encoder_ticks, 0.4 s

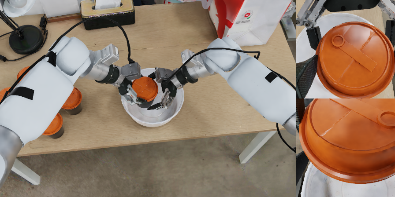R joints 29 58 -64 60 56 -14 -63, 607 6 155, -1 77 -64, 100 1 0, 97. L joints -52 -66 97 -61 -77 12 62, 609 5 195, 0 -64 -77, -100 0 0, 86. Camera 175 54 1004, 44 -6 -89, -13 -99 0
2373,2711,1318,2735,2685,1885,1334,97,1455,1301,3152,1349,1167,2182,2758,86

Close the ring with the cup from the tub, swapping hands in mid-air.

2374,2710,1318,2732,2684,1886,1331,98,1453,1313,3157,1347,1172,2175,2765,45
